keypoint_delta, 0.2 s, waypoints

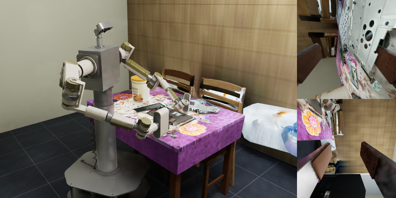R 143 608 1394, 60 1 80, 0 -100 1, 50. L 338 802 2096, 25 37 90, -11 93 -35, 83. Camera 863, 0 34 94, 100 0 0

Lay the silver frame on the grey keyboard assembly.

R500500500500495500500504500 L500501501498503499502495501
